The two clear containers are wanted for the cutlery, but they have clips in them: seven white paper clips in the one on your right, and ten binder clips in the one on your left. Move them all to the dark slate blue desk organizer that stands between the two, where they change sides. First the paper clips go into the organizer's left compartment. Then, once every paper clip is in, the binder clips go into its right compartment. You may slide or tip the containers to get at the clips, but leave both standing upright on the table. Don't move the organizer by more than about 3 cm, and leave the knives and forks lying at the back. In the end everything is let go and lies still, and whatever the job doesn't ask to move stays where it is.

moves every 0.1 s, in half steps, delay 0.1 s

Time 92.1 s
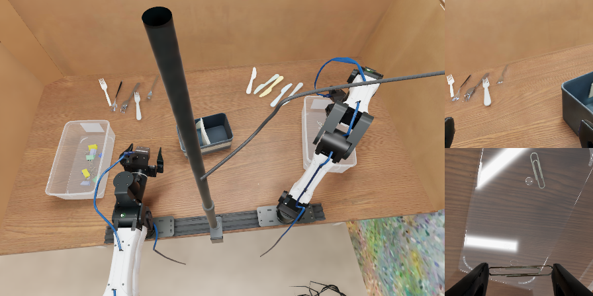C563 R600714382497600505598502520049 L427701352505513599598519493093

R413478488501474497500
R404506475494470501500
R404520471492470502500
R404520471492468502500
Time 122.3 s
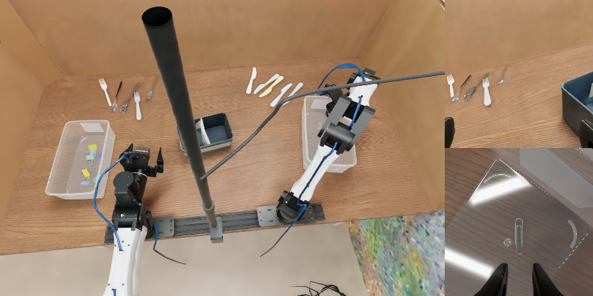C563 R603727400486597521587502549020 L427701352505513599598519493093

R496540500491498496500
R493540499492498497500
R494538501494498496500
R494534501494498496500
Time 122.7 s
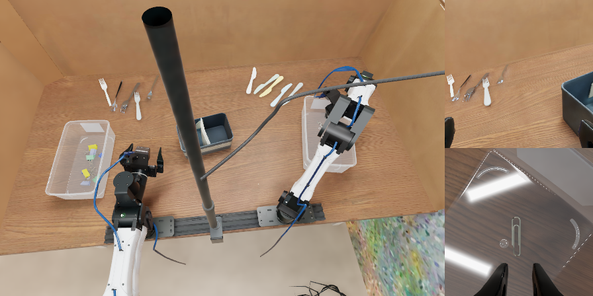C563 R604730399488597520587501549020 L427701352505513599598519493093

R494534501493498499500
R494534501493498499500
R494530501495498498500
R494522501495498498500
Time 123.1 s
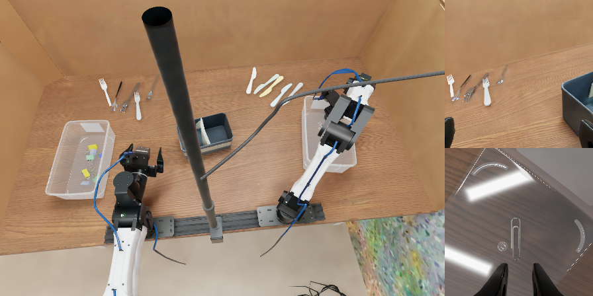C563 R604733399488597519587501549020 L427701352505513599598519493093

R494516501495498498500
R495514503
R495514503
R495514503
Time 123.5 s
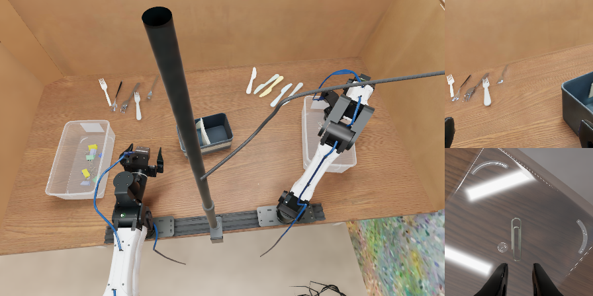C563 R604734399488597519587501549020 L427701352505513599598519493093

R495512503
R497504504
hold
hold
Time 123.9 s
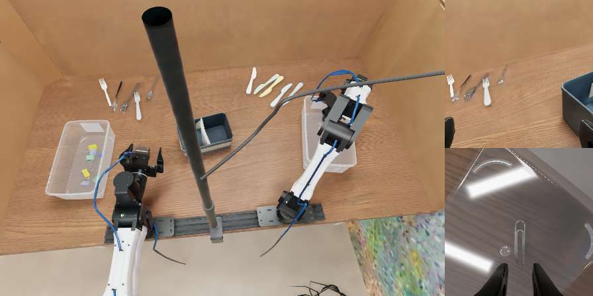C563 R603736399488598517586502550020 L427701352505513599598519493093

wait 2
R502498504
R502498504
R502498504
R502496504
R502496504
R502496504
R502496504
R501496502
